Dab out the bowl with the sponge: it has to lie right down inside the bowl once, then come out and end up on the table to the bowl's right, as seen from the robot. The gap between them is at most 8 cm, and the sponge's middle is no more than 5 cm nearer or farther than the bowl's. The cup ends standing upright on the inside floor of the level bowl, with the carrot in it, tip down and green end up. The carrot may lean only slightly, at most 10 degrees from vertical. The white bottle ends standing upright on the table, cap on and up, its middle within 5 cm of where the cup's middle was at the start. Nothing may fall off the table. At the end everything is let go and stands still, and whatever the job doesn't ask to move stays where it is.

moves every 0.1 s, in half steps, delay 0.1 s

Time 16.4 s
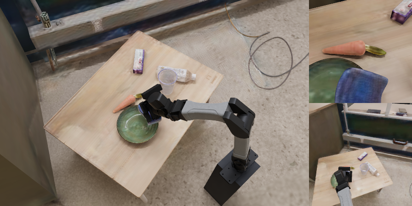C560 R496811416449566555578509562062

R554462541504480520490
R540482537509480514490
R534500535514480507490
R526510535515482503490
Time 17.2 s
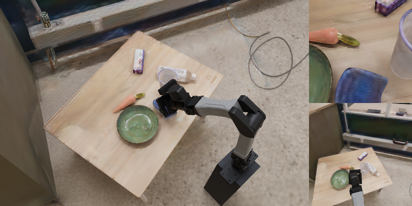C560 R512819427445565552571505570062

R500528516507496496490
R501520514507498496490
R499508514506498501490
R499502514507500502490
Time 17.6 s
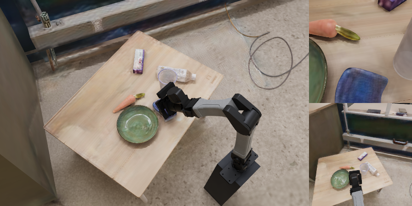C560 R512825427446567551570502572062

R497504513505500503490
R499508511
R500510510
R500508510
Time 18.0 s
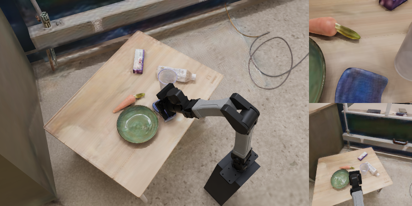C560 R512827427445566551569501572062

R499500511
R497494513505502503490
R499492511
R500492510
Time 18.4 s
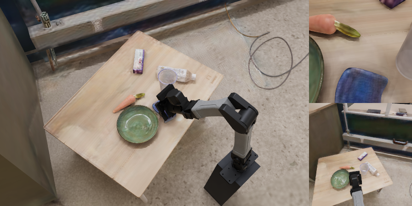C560 R512828427445566552569501572062

R502492509
R501492507
R501494507
R502494506
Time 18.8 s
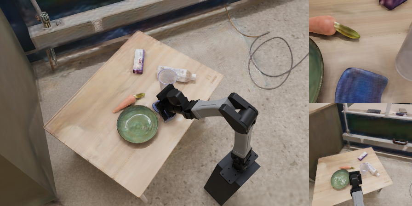C560 R512828428445565552569501572062

R501494504
R501496504
R503496503
R503496503
R501496502
hold
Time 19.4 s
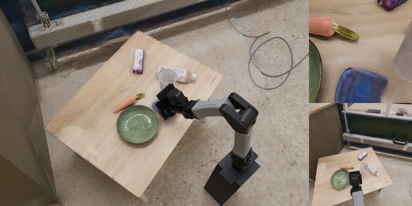C560 R512828428445565553570500572062

hold
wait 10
R498496501498500501514
R498496501498500501513
R498496501498500501510
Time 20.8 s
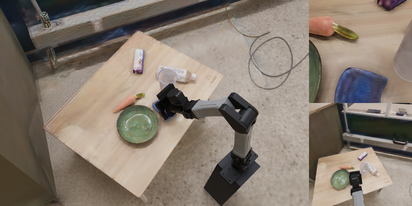C560 R512828428445565553570500572076

hold
hold
hold
hold
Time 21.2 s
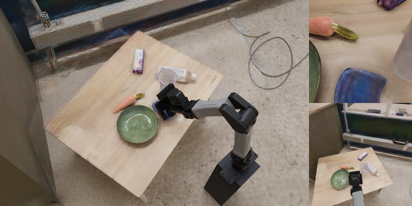C560 R512828428445565553570500571073

hold
R499482498
R499468498
R499432498
R496400501
R502362509505486493500
R511344514510472484500
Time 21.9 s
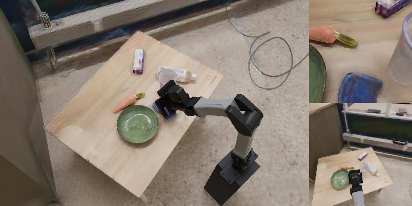C560 R511814430444563554570500572073

R526352522509460480500
R536372528504452476500
R534424542496446473500
R529464554492442468500
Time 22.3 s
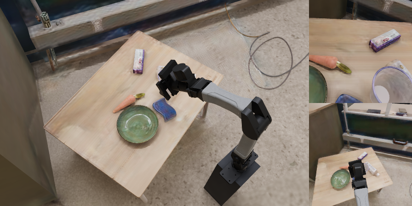C560 R513787438438558553560491580073

R510526544487448469500
R499580527482458468500
R492608494478468474466
R486598483480478482466
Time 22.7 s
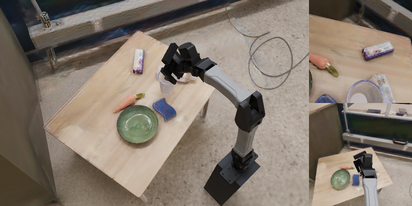C560 R516781450435563543544485589067

R484564484488484492480
R487546487492488494500
R488546489492492494505
R490546490491492495500
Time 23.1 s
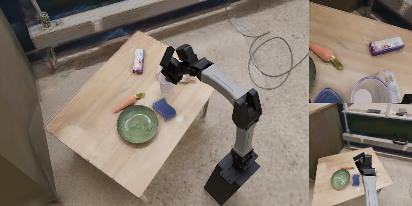C560 R516786449435567537538486591040

R488546489491494495500
R488546489491494495500
R491544492492494494500
R495536497493496495500
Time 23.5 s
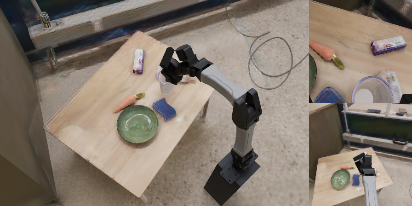C560 R516788448436568536537487592040

R496518498
R496502498
R497492500
R497492500
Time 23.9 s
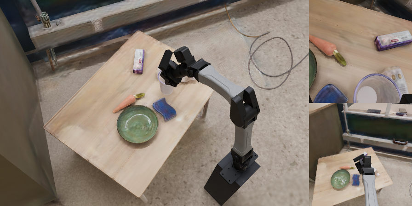C560 R515792448437570533536489593040

R497492500
R497492500
R497492500
R498492501
R498492501
R500492503
R500492503
R500494503
R500494503
R500494503
R498494501
R500494503
R498494501
R497500503
R496506501
R490522503
R486538501
R487542500
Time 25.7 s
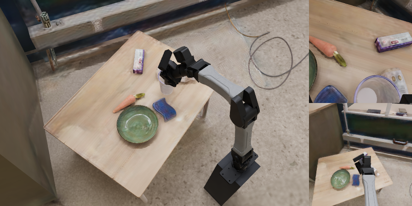C560 R514792449435568534535488593040

R492554499
R494556502496500498500
R495558504
R497558503495502497500
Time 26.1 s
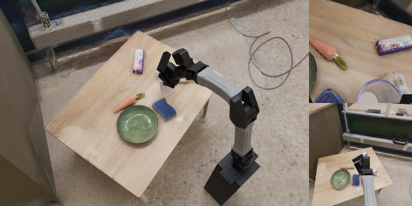C560 R513794448434567534534487593040

R498556501493502495500
R498554501493502495500
R497554500495502497500
R499558498493502495500
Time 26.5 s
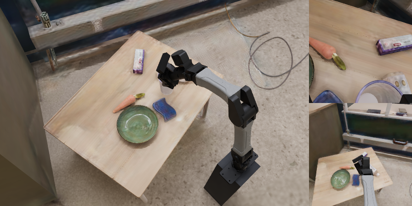C560 R512797449434567534534487593040

R497560497493502495500
R500554497493502495500
R502548496493502495500
R503542497493502495500
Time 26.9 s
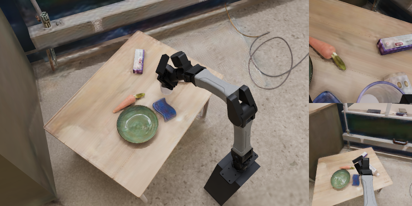C560 R511800449434567534534487593040

R503540497493502495500
R505540496493502495500
R505540496493502495500
R505536496493502495500
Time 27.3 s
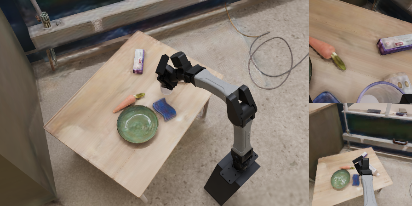C560 R511801449434567534534487593040

R505526496495502497500
R502510499
hold
R498494501
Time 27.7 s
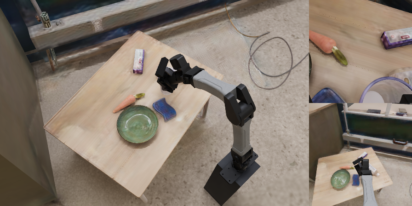C560 R512805449436570531534489593040

R498494501
R501494502
R500496500
R500496500
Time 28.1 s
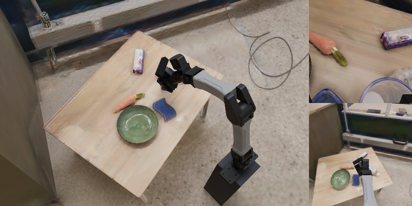C560 R512805449436570532535489593040

R500496500
R501496502
R501496502
R501496502
R501496502
R501496502
R500496500
R500496500
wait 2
R500496500500500500460
R500496500500500500460
R500496500500500500474
R500496500500500500495
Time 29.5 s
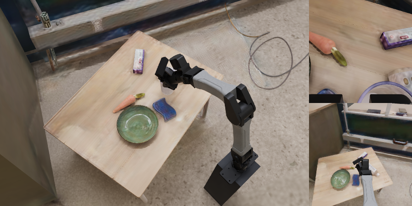C560 R512805449436570532535489593005

R502496499500500500495
R502496499500500500495
R500496500
R502498499
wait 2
R500484497
R502468499
R496432495509500511495
R489398493518502519495
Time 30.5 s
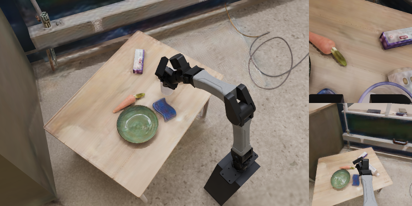C560 R512804449436570532535489593004

R470380467527498530496
R451376444534494535496
R433404410522484523496
R421432391509478508496
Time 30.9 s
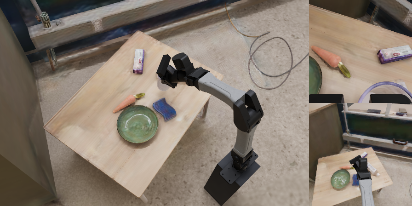C560 R506786440427557537533482593004

R421462381495476491496
R428474375486474480496
R434486373481472474496
R439516372476472468496
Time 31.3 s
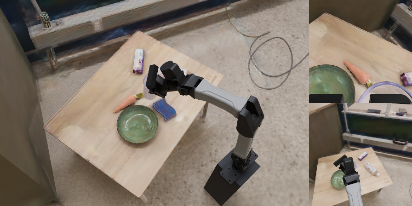C560 R492777421422557524517482597004

R447560373478472467496
R452584376480474467496
R467594406488482476496
R470586439497488487496
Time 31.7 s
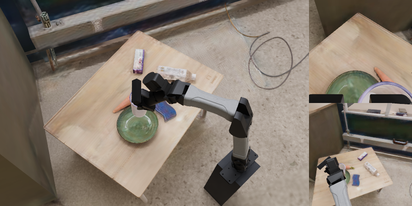C560 R481781397427568504495490599004

R483572480
R488568505
R488542517
R484524518504504505496
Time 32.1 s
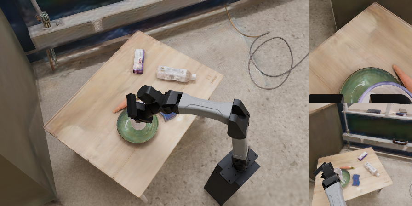C560 R480789391430571501491491599004

R486518517502504506496
R489520515
R493522514
R493520514
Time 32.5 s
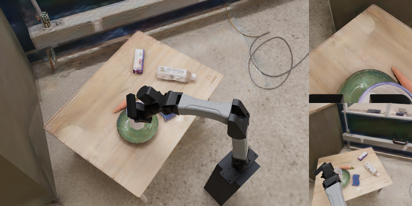C560 R479790392428570501492490599004

R495516512
R496512511
R498512510
R499512506
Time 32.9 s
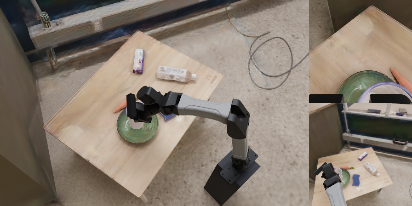C560 R478790393427568503493489599004

R501512502
R502508499
R502504499
hold
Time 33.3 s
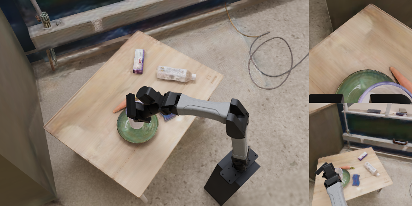C560 R478792394428569503494489599004

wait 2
R502504499
R501510502
R504522505500500497496
R505534509
R502536509
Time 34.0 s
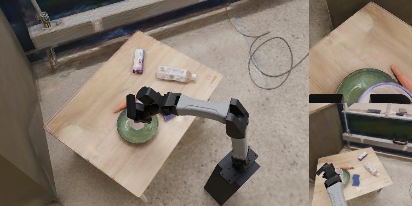C560 R479794394429570503494490599004

R498536507
R494528505
R491524505
R491512505
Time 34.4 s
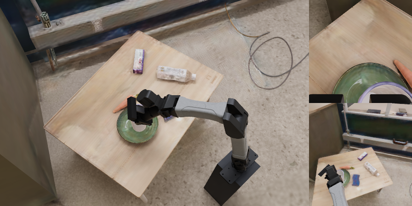C560 R480801394430571503494491599004

R493504504
R493496504
R493494504
R495496504504500502532
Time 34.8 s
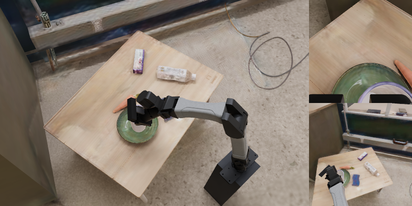C560 R479802394429571503494490599004

R497496503504500502532
R497498503503498500527
R499498498503498500506
hold
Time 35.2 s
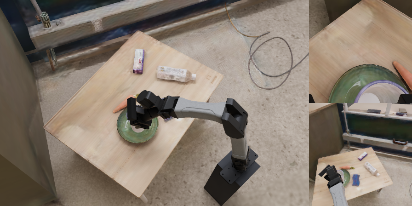C560 R479801395429570504495490599036

hold
hold
hold
hold
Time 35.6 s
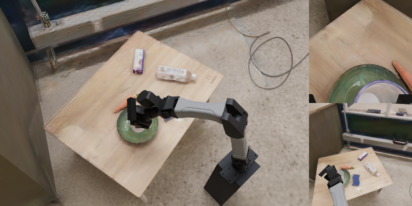C560 R479801395429570504494489599036

hold
R503484500
R506470501
R509440498
R512412495
R516402507498502501500
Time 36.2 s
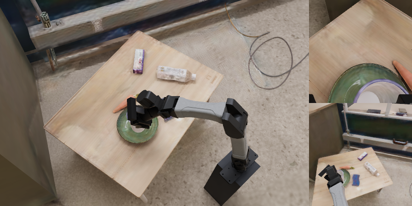C560 R479798395430571504494489599036

R527408517497504503500
R565430550492508499500
R595442580486512499500
R615450608483516504537
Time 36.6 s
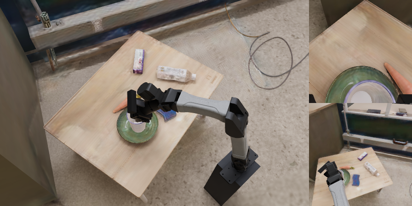C560 R482792401430571506498490599036

R617454614480518511537
R605476608486512514525
R594508599489506515500
R583530595492500512500
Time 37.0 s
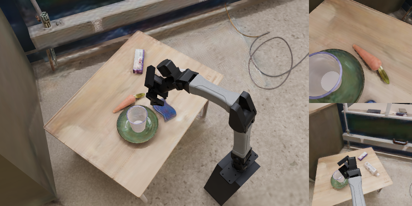C560 R500791425430570512514496599075

R572532604496496514500
R561528618500494513500
R559536628502494512500
R558528636502494512500
